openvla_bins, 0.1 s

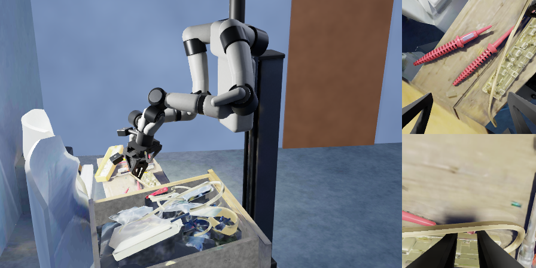R -257 172 1882, -6 95 31, -49 -30 82, 23. L -214 106 1644, -22 86 46, 55 -28 79, 89. Base. Camera 831, 0 -94 -34

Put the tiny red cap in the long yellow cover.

128 130 129 129 129 126 67 128 128 128 128 128 128 253 128 128 128
